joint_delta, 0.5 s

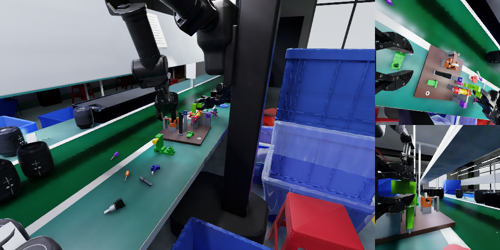R joints 30 -31 1 -83 -63 44 70, 163 -160 146, 40 92 2, 1 2 -100, 32. L joints 30 114 -46 -134 37 -12 12, 146 260 193, 24 -52 -82, -91 -42 0, 44. Camera -341 1039 533, 40 -83 -38, -90 -43 0

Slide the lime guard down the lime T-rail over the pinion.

R508493494489499502492468 L500500500500500500500502
